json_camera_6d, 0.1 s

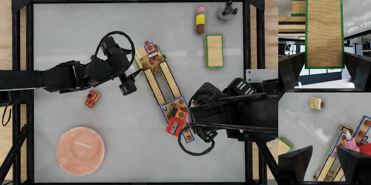R 228 52 542, 10 6 99, -68 73 2, 44. L -11 -107 608, 79 -36 50, -42 -91 0, 63. Camera 716, -1 -1 -100
{"right": {"position": [0.228, 0.052, 0.542], "rotation": [0.726, 0.679, -0.114, -0.681, 0.732, 0.022], "gripper": 0.044}, "left": {"position": [-0.011, -0.107, 0.608], "rotation": [-0.452, 0.214, 0.866, -0.421, -0.907, 0.005], "gripper": 0.063}}

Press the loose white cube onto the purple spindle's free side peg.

{"right": {"position": [0.239, 0.069, 0.560], "rotation": [0.892, 0.432, -0.130, -0.430, 0.902, 0.042], "gripper": 0.046}, "left": {"position": [-0.011, -0.107, 0.608], "rotation": [-0.452, 0.214, 0.866, -0.421, -0.907, 0.005], "gripper": 0.022}}
